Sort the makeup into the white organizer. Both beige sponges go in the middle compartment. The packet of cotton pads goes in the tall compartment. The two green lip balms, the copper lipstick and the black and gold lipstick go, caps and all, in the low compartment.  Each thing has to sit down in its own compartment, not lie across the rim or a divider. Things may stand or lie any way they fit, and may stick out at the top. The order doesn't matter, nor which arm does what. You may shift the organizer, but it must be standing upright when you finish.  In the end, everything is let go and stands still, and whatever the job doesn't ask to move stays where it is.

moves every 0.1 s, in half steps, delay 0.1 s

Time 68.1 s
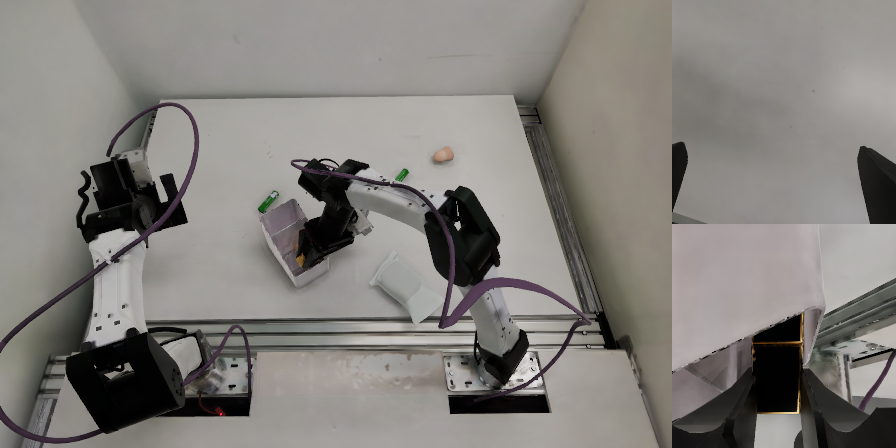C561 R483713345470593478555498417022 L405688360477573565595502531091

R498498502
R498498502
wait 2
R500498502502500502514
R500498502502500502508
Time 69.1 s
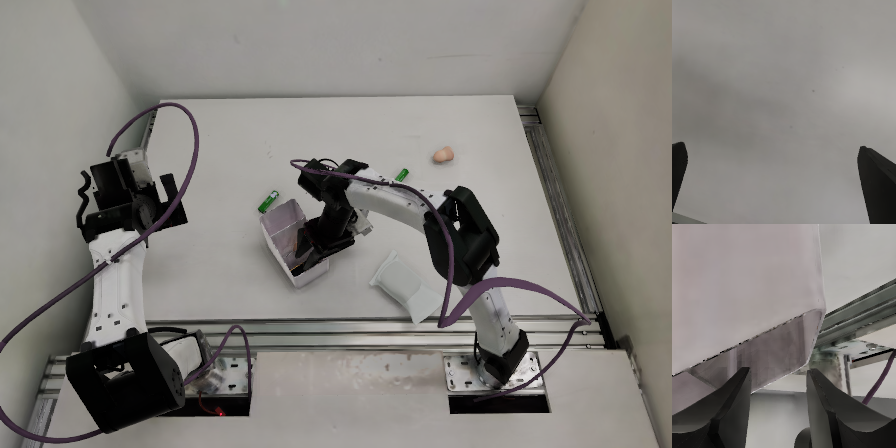C561 R483713345470593478555498417030 L405688360477573565595502531091

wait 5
R500474500
R500452500
R501444508504498502519
R505448510506498502519
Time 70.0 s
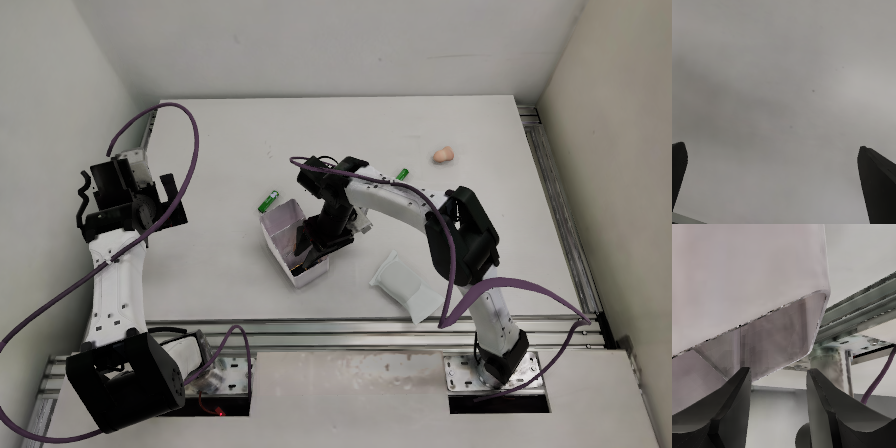C561 R482710345469593479555499417032 L405688360477573565595502531091

R519456531516496499514
R530454554526494498500
R538452579536492497500
R548454593542490497500
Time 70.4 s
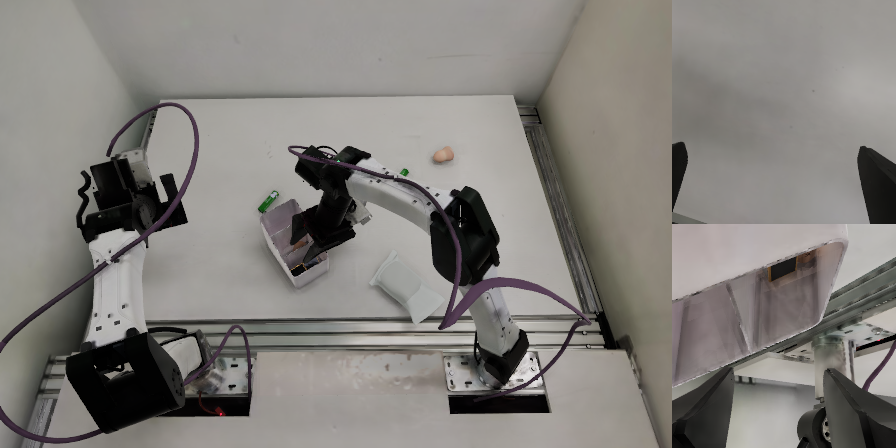C561 R482705348469594483556503418049 L405688360477573565595502531091

R552462592544490494500
R555470590543488491500
R555472588543488489500
R556468594545488488500
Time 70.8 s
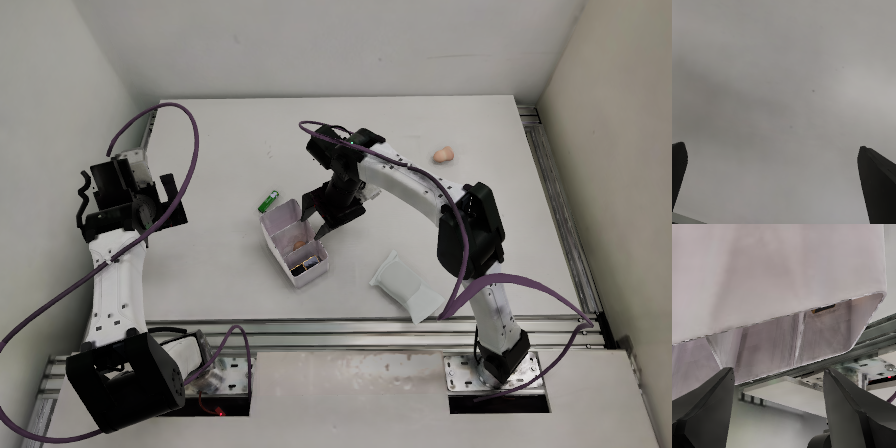C561 R488702361472596498559515420049 L405688360477573565595502531091

R562474597543488485500
R566480599543488483500
R566484599542488479500
R554494578533490481500
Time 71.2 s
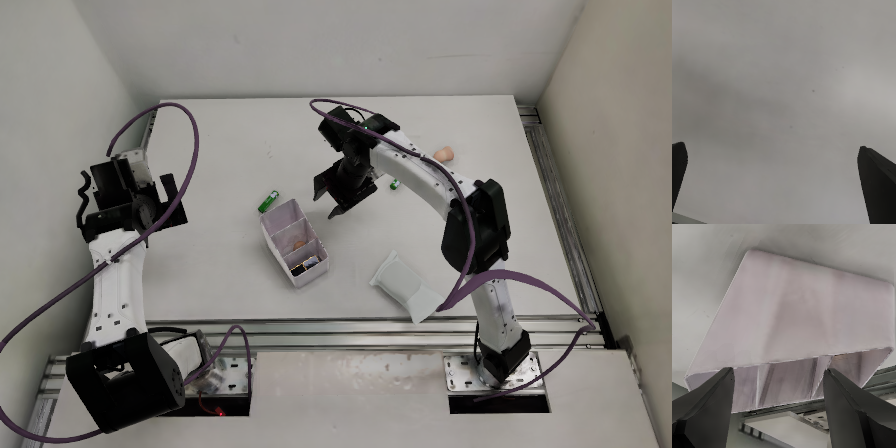C561 R496699373477596513563525426049 L405688360477573565595502531091

R554502576530490480500
R557512580528492476500
R565518589528492472500
R557520582526494476500
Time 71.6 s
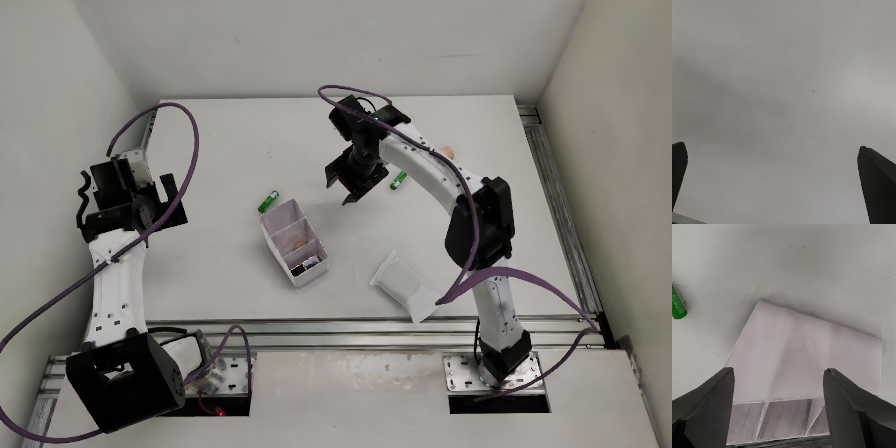C561 R503698382484596524567528431049 L405688360477573565595502531091

R565532579522494472500
R568538575520492468500
R575544580519492464500
R562540571516494471500
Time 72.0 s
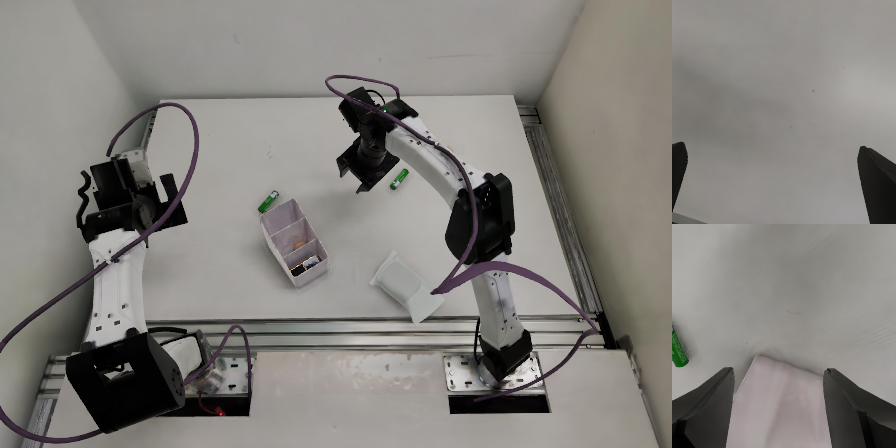C561 R511700391494595531571526435049 L405688360477573565595502531091

R568540571516494469500
R572538570516494469500
R578542574515494465500
R568538567514494469500
